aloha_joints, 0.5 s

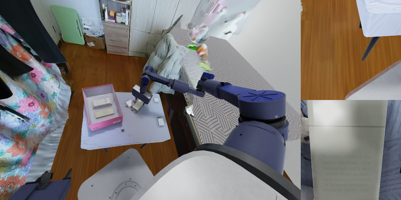R joints -29 47 37 -94 48 91 108, 514 -410 41, 4 -10 -99, -93 -36 0, 71. L joints 73 77 -32 -125 16 75 -27, 346 160 117, 54 -34 -77, -53 -85 1, 82. Base. Head -40 62. Camera 205 -47 746, 31 -51 -80, -59 -76 25
[1.277, 1.341, -0.558, -2.179, 0.274, 1.306, -0.471, 1.00, -0.511, 0.822, 0.649, -1.639, 0.844, 1.584, 1.881, 0.86, 0.000, 0.000, 0.000, -0.699, 1.081]

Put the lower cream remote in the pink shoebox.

[1.277, 1.341, -0.558, -2.179, 0.274, 1.306, -0.471, 1.00, -0.531, 0.834, 0.642, -1.609, 0.824, 1.551, 1.875, 0.87, 0.000, 0.000, 0.000, -0.699, 1.080]
